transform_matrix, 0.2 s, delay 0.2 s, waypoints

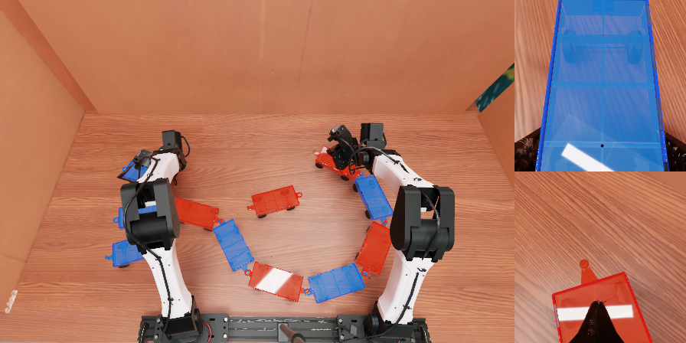R 541 -179 77, 54 48 -70, 67 -74 0, 0. L 460 434 40, 15 64 -76, 95 -29 -6, 71. Camera 17 54 890, 48 2 -88, 1 -100 -2
right matrix: 0.517 0.668 0.535 0.541 0.466 -0.744 0.478 -0.179 0.718 0.003 -0.696 0.077; gripper: 0.000
left matrix: 0.259 0.954 0.148 0.460 0.714 -0.293 0.636 0.434 0.651 -0.059 -0.757 0.040; gripper: 0.071

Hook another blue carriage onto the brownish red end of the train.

right matrix: 0.510 0.671 0.539 0.541 0.465 -0.742 0.484 -0.179 0.724 0.004 -0.690 0.073
left matrix: 0.306 0.909 0.282 0.473 0.671 -0.416 0.614 0.413 0.675 0.001 -0.738 0.122; gripper: 0.058
